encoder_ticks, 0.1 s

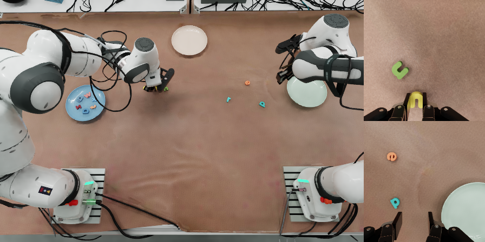R joints 13 -4 2 -144 -1 140 -9, 442 -404 155, 0 1 -100, 41 -91 -1, 44. L joints -15 32 -18 -118 21 148 72, 484 193 17, 0 0 -100, -85 53 0, 21. Camera -36 52 1027, 32 1 -95, -1 -100 -1
2200,2000,2066,414,2041,3643,1946,44,1878,2417,1839,706,2288,3730,2865,21

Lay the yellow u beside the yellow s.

2200,2000,2066,414,2041,3643,1946,44,1878,2417,1839,707,2289,3729,2865,4
